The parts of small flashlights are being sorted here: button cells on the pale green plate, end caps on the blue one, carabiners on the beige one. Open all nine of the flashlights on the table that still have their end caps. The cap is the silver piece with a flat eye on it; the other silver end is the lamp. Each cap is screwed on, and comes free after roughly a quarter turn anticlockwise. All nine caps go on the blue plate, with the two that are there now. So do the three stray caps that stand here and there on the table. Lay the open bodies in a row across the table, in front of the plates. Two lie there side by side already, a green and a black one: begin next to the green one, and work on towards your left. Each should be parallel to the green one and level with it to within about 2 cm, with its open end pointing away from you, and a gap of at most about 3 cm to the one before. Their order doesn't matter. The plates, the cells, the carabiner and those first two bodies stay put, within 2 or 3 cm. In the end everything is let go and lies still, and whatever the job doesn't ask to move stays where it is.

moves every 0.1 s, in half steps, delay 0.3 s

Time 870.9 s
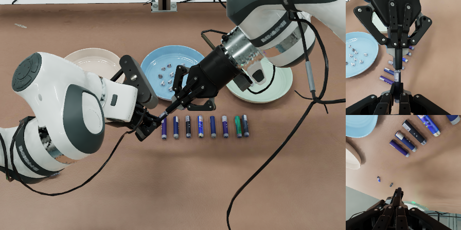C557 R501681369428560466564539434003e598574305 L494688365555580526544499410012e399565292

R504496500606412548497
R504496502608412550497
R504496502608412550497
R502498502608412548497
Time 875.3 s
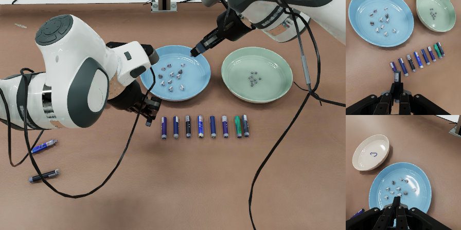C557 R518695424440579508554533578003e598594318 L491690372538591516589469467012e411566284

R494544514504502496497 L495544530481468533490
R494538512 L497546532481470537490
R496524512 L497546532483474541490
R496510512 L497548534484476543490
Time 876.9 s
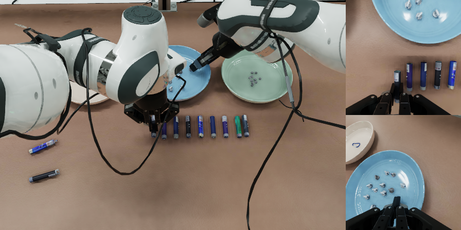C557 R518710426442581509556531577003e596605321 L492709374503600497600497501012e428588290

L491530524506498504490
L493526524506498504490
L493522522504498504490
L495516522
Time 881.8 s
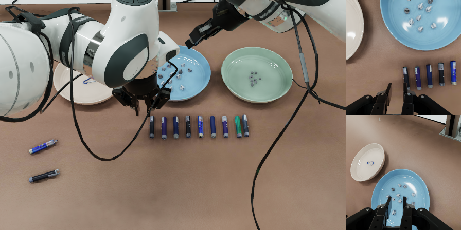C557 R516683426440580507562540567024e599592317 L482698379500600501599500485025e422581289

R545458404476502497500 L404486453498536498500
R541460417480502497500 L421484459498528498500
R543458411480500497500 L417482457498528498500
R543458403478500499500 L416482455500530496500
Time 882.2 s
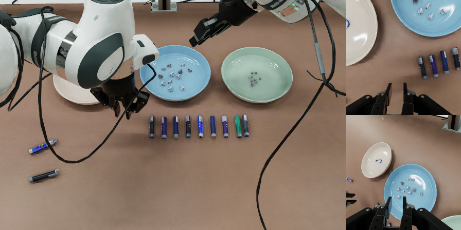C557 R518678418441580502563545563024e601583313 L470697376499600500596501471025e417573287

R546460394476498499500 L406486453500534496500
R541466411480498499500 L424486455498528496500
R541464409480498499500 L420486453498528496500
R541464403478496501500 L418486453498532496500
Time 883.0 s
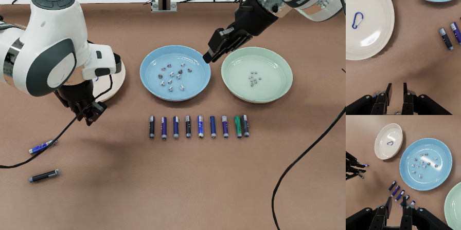C557 R525671398442580488563554556024e606570305 L449696372498600500585501448025e407564284

R542460393474492501500 L410492451498536496500
R535466417480494501500 L430492456500526494500
R528472443488498502500 L426492453500528494500
R519478467492500500500 L428494453500530494500
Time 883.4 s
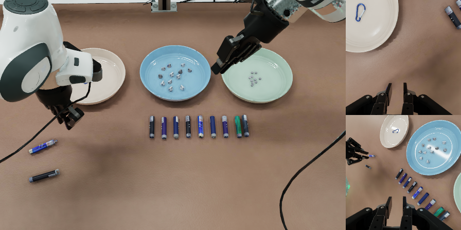C557 R529668387442579478561559552025e609565301 L438696369498600500577501437025e401560282

R515482475 L428496453500530496500
R511484478 L432496456500528496500
R511484480 L447502458500524496500
R511484482 L463508463500522496500
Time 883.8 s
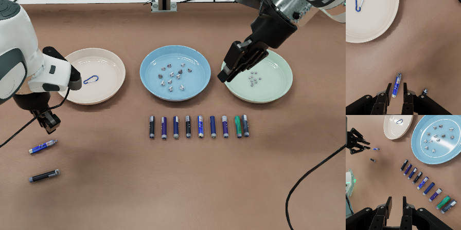C557 R531666380442577474561562550025e611562298 L426697366498600500567501426025e396557281

R511482482 L473512465500518496500
R511482482 L481514469500516496500
R511482482 L483512471500514496500
R511482482 L483512475500514496500
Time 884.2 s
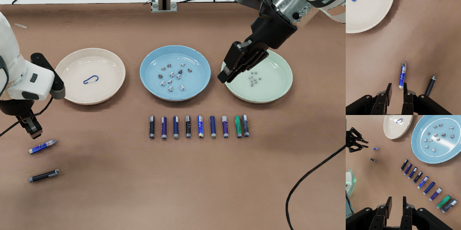C557 R531666380443577473561562549025e611562298 L420699364499600500560501420025e393556280

R511482482 L483514477500512496500
R511484484 L483516477500512496500
R510488488 L487514480500510496500
R508494492 L491510480500506496500
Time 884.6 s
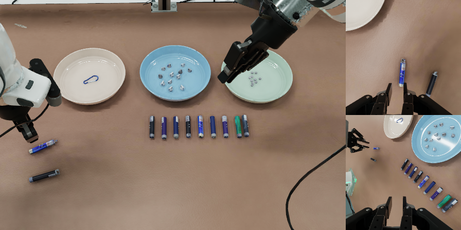C557 R532666379443577472561563549025e611562298 L418701363499600500555500417025e393556281

R504498496 L493508482
L495506482
L495506482
L495504482
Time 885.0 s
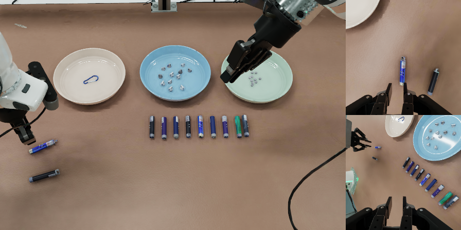C557 R533664378442577472561563549025e612561297 L417702363499600500553500415025e392556281

L495504482
L497504484
L498500486
L498500488
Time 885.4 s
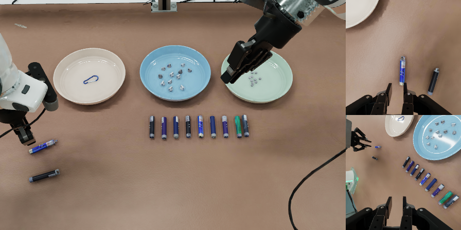C557 R533664378442577472561563548025e612560296 L416703362499600500553501415025e392556281

L498500488
L498500488
L498500488
L498500488
L500498488
L502496490
L502494492
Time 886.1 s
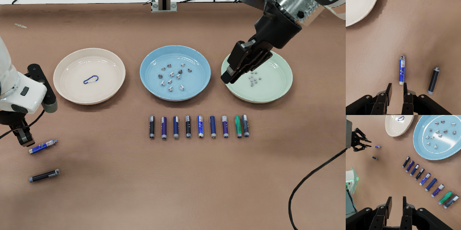C557 R533664378442577472561563548025e612560296 L416703362499600500552501415025e392556281

L504492494
L504492494
L504492494
L502492496
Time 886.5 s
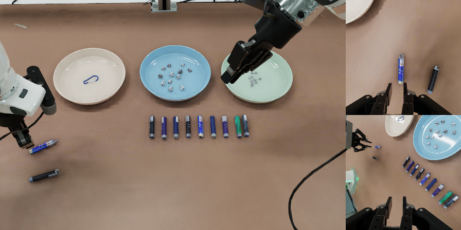C557 R533664378442577472561563548025e612560296 L416704361500600500552500414025e392556281

L502492496
L502492496
L502492496
L502492496
L502492496
L500494496
L500496496
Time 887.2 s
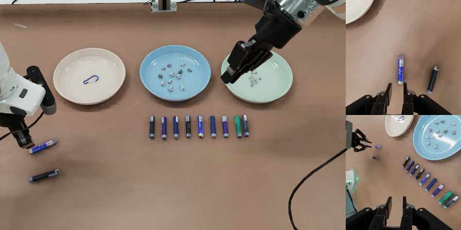C557 R533664378442577472561563548025e612560296 L416704361500600500552500415025e392556281

hold
hold
hold
L514516504498500502513
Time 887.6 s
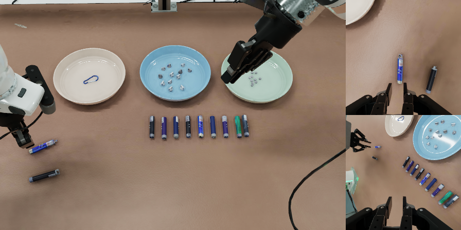C557 R533664378442577472561563548025e612560297 L416703361501600500552500415025e391555280

L524528509498502502513
L530536513498502502513
L525546517
L517550525
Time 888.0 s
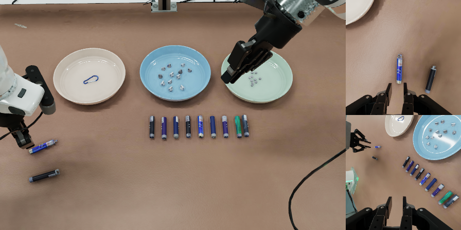C557 R533664378442577472561563548025e612560297 L417703360501600500552499415031e391555280

L511550526
L507542528
L505538526
L505536524
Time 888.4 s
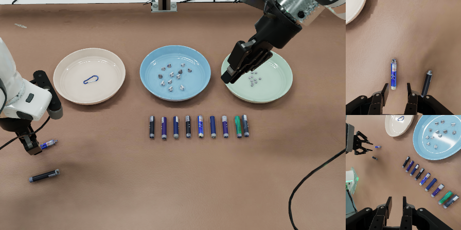C557 R533664378442577472561563548025e612560297 L420706359502600499551498414038e393556282

L505534522
L505536520
L505536520
L505532520
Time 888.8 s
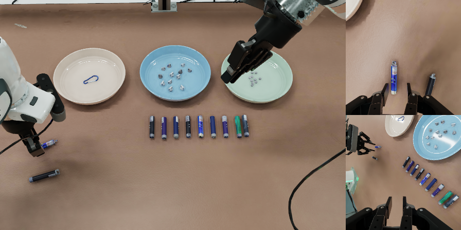C557 R533664378442577472561563548025e612560297 L420710360501600499551499414038e395558284

L505526520
L505522522
L505520522
L503518520
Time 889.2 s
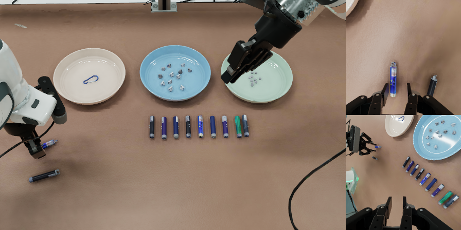C557 R533664378442577472561563548025e612560297 L420712360501600499551499414038e396559285

L503518518
L503520518
L503520518
L503520518
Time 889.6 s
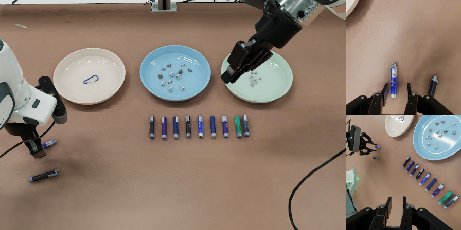C557 R533664378442577472561563548025e612560297 L420712360501600499551499414038e396560286

L503520518
L505520518
L503518516
L504514512
L502510510
L502506508
L502502506
L502502506
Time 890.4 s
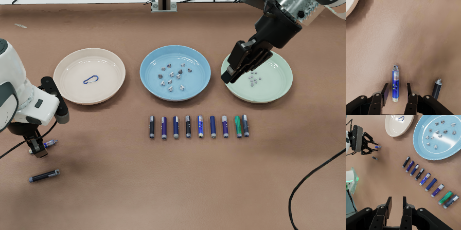C557 R533664378442577472561563548025e612560296 L421714361500600499551499414038e398561287

L502502504
L502502504
L502502504
L502502504
L502502504
L502504504
L500504504
L500504502
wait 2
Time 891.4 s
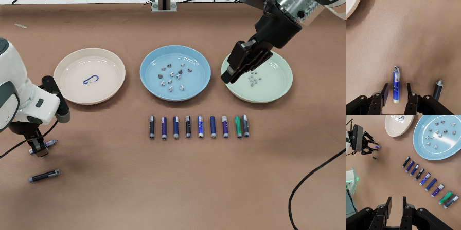C557 R533664378443577472561563548025e612560296 L421714362500600499551499414038e398561288

L500502500500498500461
L500500500500498500461
L500500500500500500462
L500500500500500500478
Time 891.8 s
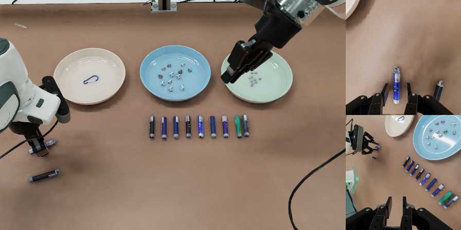C557 R533664378443577472561563548025e612560296 L421714362500600499551499414037e398562288

L500500500500500500487
L500500502500500500487
L500500502500500500487
hold
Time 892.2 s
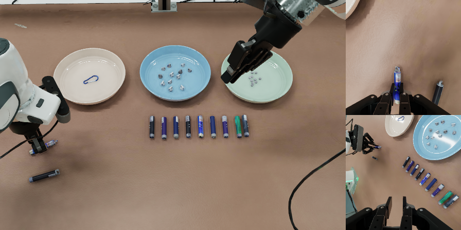C557 R533664378443577472561563548025e612560296 L421714362500600499551499414012e398562288

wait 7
R500500500500500502510 L500470498
R500500500500500502510 L500440498
R500500500500500502510 L498428498
R494502500494508500500 L504406494504500490490
R488504500486516500500 L510392490511500482490
R486504500484520499500 L507404484511500482490
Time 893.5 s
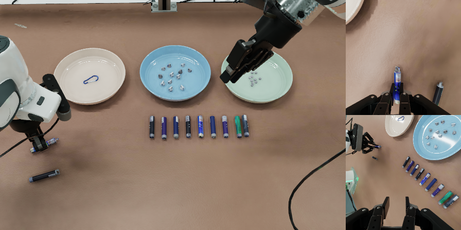C557 R533664378443577472561563548035e612560296 L422712363501600499551499414013e397561287

R478506499480522499500 L527418475511502476490
R472506499476526501500 L551432472511502472490
R468506499474528501500 L571440474513502470490
R474504503480522501500 L553458476511502478490
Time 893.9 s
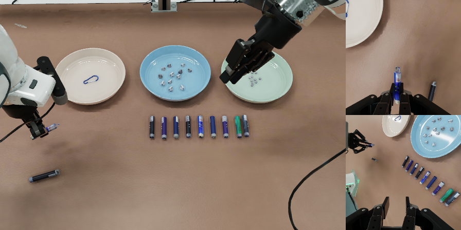C557 R533664378442577471564564542035e612561297 L425700366508600504551499414013e393556282

R472502503478522501500 L557466480511502480490
R470502503476524501500 L563472482513502480490
R466502503474528501500 L575474485513502476490
R472502505480522501500 L559478484511502482490
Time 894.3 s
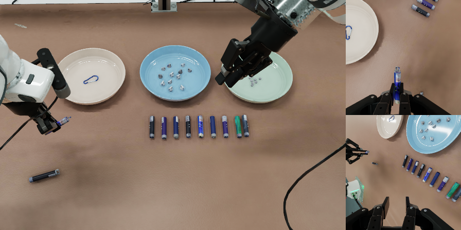C557 R530666377441575470570567527035e611562298 L436693365523597510550497414013e390553277

R470504503480522501500 L559484486511502484490
R468502503476524501500 L564486492511502484490
R466502503474528501500 L576488497511502482490
R470502503478522501500 L562494498508502486490
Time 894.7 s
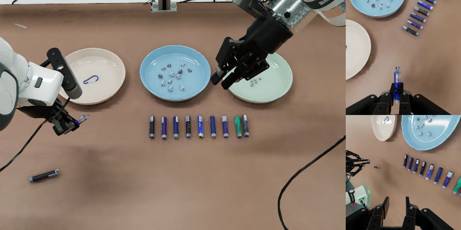C557 R528666377438572469573567513035e610563299 L448690364534593515549496413013e391553277

R468504503478522501500 L570498504508502488490
R466506503476524499500 L576500511508502488490
R462506503474526499500 L588498513510502486490
R468506503478522501500 L572500510508502488490
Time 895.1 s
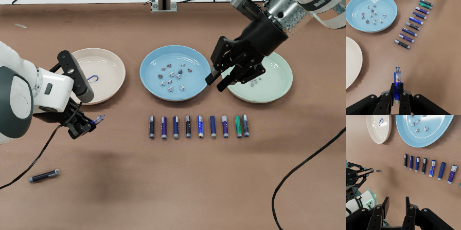C557 R525667376436570468574567499035e609564300 L459689363542589518548496412013e393554277

R466508501478522501500 L576500511508502490490
R464508501476524501500 L578500511508502490490
R460510501472526499500 L590498513510502490490
R464508501478520501500 L572498512508502492490
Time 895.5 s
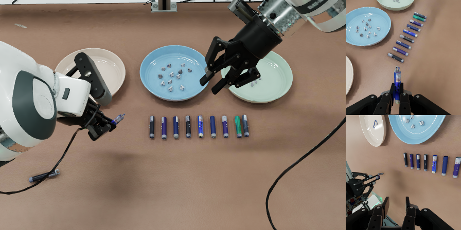C557 R522668376435568467575565486035e608565301 L469688363547586521546496411013e396556280

R460512499476520501500 L576500511506502492490
R456514496474522501500 L580500513506502492490
R452518494472524499500 L590498513508504492490
R460514497478520501500 L574498513508502494490
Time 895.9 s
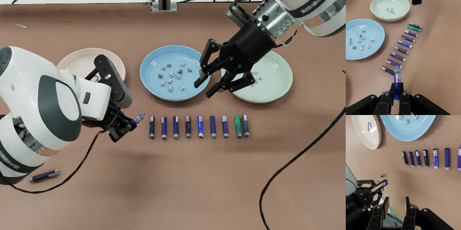C557 R518670375433566466574561471035e606567302 L482688363552582523545497411013e400560284

R450522492478520501500 L548500510506500498490
R444528490478522501500 L524500507
R446528492480520499500 L510498504
R448532494488516500500 L504496504
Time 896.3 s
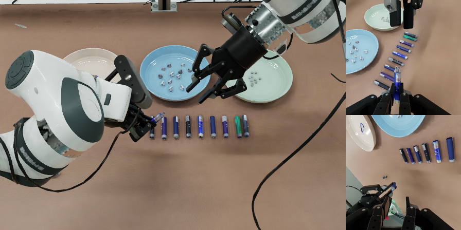C557 R514673373432564464573556460035e605569304 L492688364555580524543498410013e403563286

R452528498492512502500 L502494504
R458522501496510502500 L502494502
R462518503498510502500 L502494502
R470514507498510502500 L502494502
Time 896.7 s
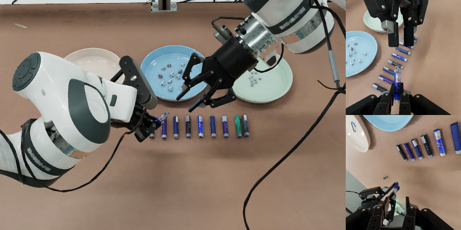C557 R508677369430561463571551451035e602572305 L494689365555580525543498410013e404564287

R472512507498510502500 L502494502
R472510507498510504500 L502494502
R470512505498510504500 L502496502
R470514505498508504500 L502496500
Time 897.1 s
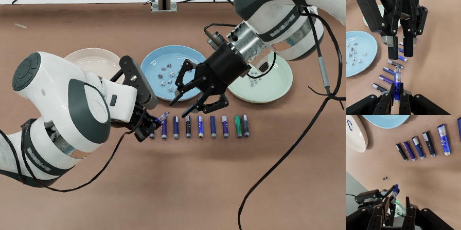C557 R505680368430561463571550451035e601573305 L494689365555580525543499410013e404564287

R472512505500508502500
R476508507500508502500
R480504509500508502500
R484502509500508504500
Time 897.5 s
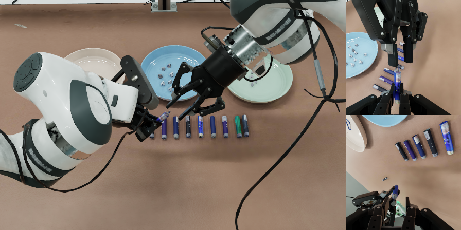C557 R503681367430561463571550450035e600574306 L494688365554580526543500410013e404564287

R486502512498508504500
R486502512498508504500
R486502512498508502500
R486502512498508502500
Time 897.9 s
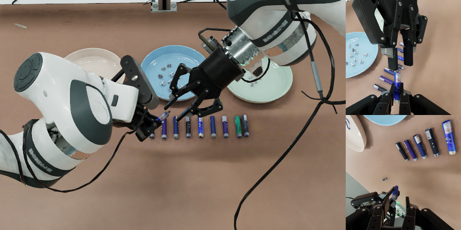C557 R503682367430561463571550451035e599575306 L494688365554580526544500410013e405564287

R486500510498508502500
R488502510498508502500
R488502510498508502500
R488502510498508502500
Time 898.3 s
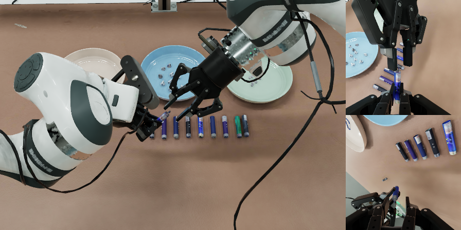C557 R502682367430561463571551451035e599575306 L494688365554580526544500410013e405564287

R488502510498508502500
R488502510498508502500
R488502508500508504500
R492502506500506502500
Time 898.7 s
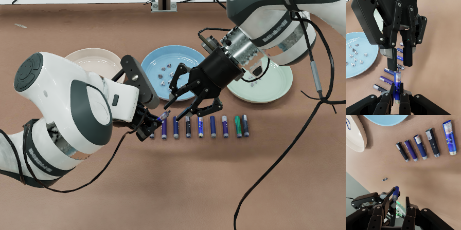C557 R502682368430561463571550450035e599575306 L494688365554580526544500410013e405564287

R496500502
hold
hold
hold
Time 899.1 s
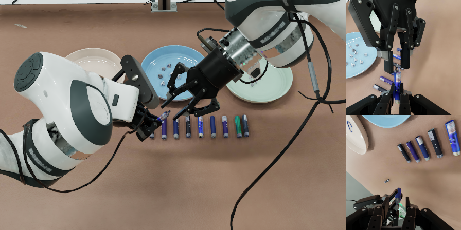C557 R501682368429561465569551448035e599575306 L494688365554580526544500410013e405564287

hold
hold
hold
hold
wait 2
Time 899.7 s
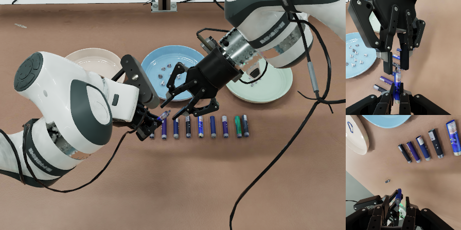C557 R500682369428561465568551448035e599575306 L495688365554580526544500410013e405564287

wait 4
R504500498
R504498500
R504498500
R504498500
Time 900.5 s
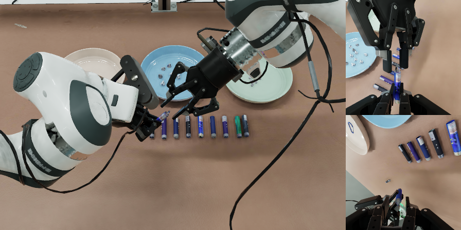C557 R501682369428560466568551447035e599575306 L494688365554580526544500410013e404564287

R502498500
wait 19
R502500498500500500464
R502500500500500500464
R502500500500500500466
R502500500500500500481
hold
hold
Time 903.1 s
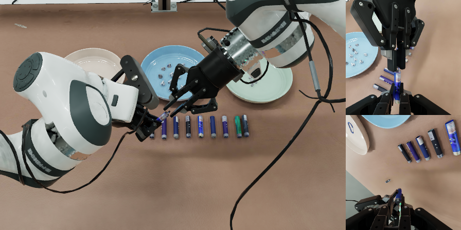C557 R501682369428560465568551447004e599575306 L494688365554580526544500410013e404564287

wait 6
R502498502531472515498
R502498502563446530498
R502498502589424543498
R502498502598416547498
